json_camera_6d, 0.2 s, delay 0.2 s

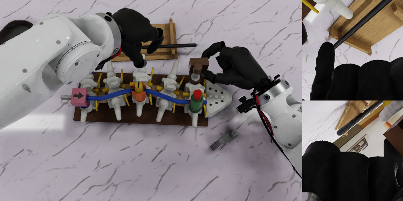R 127 -84 684, -99 3 16, -3 94 -33, 17, tips -11 -129 205, -5 -150 197, -24 -125 103, -9 -127 94, 10 -120 89. L -12 -102 663, 35 58 73, 37 -81 46, 24, tips -4 143 195, 1 168 188, -15 136 94, 0 135 82, 16 126 79. Camera 700, -2 -35 -93
{"right": {"position": [0.127, -0.084, 0.684], "rotation": [0.158, 0.329, 0.931, -0.028, 0.944, -0.329], "gripper": 0.017, "thumb": [-0.011, -0.129, 0.205], "index": [-0.005, -0.150, 0.197], "middle": [-0.024, -0.125, 0.103], "ring": [-0.009, -0.127, 0.094], "little": [0.010, -0.120, 0.089]}, "left": {"position": [-0.012, -0.102, 0.663], "rotation": [-0.859, -0.106, 0.500, 0.368, -0.807, 0.461], "gripper": 0.024, "thumb": [-0.004, 0.143, 0.195], "index": [0.001, 0.168, 0.188], "middle": [-0.015, 0.136, 0.094], "ring": [0.000, 0.135, 0.082], "little": [0.016, 0.126, 0.079]}}

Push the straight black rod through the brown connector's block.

{"right": {"position": [0.127, -0.084, 0.684], "rotation": [0.158, 0.329, 0.931, -0.028, 0.944, -0.329], "gripper": 0.000, "thumb": [-0.011, -0.129, 0.205], "index": [-0.005, -0.150, 0.198], "middle": [-0.024, -0.125, 0.103], "ring": [-0.009, -0.127, 0.094], "little": [0.010, -0.120, 0.089]}, "left": {"position": [-0.043, -0.101, 0.691], "rotation": [-0.857, 0.328, 0.397, -0.001, -0.772, 0.636], "gripper": 0.023, "thumb": [-0.004, 0.143, 0.195], "index": [0.000, 0.168, 0.188], "middle": [-0.015, 0.136, 0.094], "ring": [0.000, 0.136, 0.082], "little": [0.016, 0.127, 0.079]}}
